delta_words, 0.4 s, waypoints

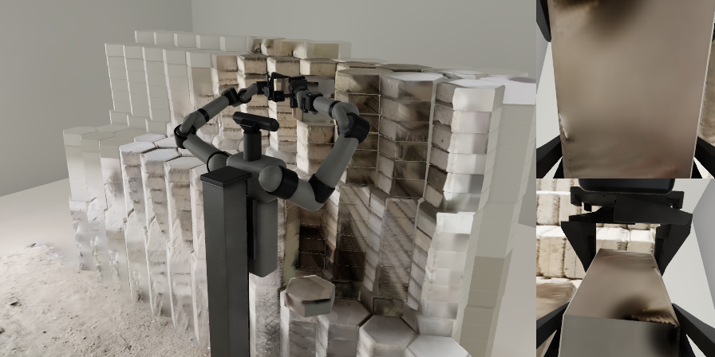R 99 349 2026, -29 1 96, -8 -100 -1, 75. L 85 348 2104, 99 -5 9, 4 100 2, 74. Base. Camera 1740, 0 34 94, 100 0 0

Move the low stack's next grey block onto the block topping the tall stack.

R right 13 down 25 away 5 tipnear 1 tipleft 1 close 43 L right 13 down 25 away 5 tipnear 1 tipleft 1 close 42
